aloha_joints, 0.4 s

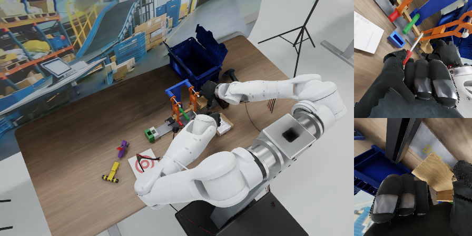R joints -56 -44 22 -97 -59 24 25, 468 -159 56, 0 16 -99, -100 2 1, 58, tips -32 -102 195, -25 -183 195, -19 -128 102, 4 -122 105, 16 -120 95. L joints 54 -52 -15 -118 111 -42 -20, 335 -25 121, 56 16 -82, 7 -99 -15, 11, tips -11 122 191, -15 149 193, -21 118 118, -1 114 120, 10 115 110. Camera -109 453 1187, 43 -31 -85, -58 -81 0
[0.950, -0.910, -0.268, -2.066, 1.943, -0.739, -0.349, 0.12, -0.011, 0.122, 0.191, -0.015, 0.149, 0.193, -0.021, 0.118, 0.118, -0.001, 0.114, 0.120, 0.010, 0.115, 0.110, -0.969, -0.772, 0.389, -1.693, -1.026, 0.418, 0.431, 0.62, -0.032, -0.102, 0.195, -0.025, -0.183, 0.195, -0.019, -0.128, 0.102, 0.004, -0.122, 0.105, 0.016, -0.120, 0.095]

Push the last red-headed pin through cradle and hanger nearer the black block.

[0.829, -1.066, -0.163, -1.742, 1.930, -0.704, -0.109, 0.00, -0.011, 0.122, 0.191, -0.015, 0.150, 0.193, -0.021, 0.118, 0.118, -0.001, 0.114, 0.120, 0.010, 0.115, 0.110, -0.969, -0.772, 0.389, -1.693, -1.026, 0.418, 0.431, 0.54, -0.032, -0.102, 0.195, -0.025, -0.183, 0.195, -0.019, -0.128, 0.102, 0.004, -0.122, 0.105, 0.016, -0.120, 0.095]
